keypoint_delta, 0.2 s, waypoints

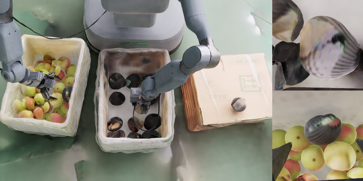R -367 1707 621, 53 85 2, -16 12 -98, 101. L 66 1820 568, -11 99 -1, -2 1 100, 76. Camera 1924, 2 94 34, 100 -2 0

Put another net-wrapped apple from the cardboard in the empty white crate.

R504504503503499502493502495 L500503499501500459499500542
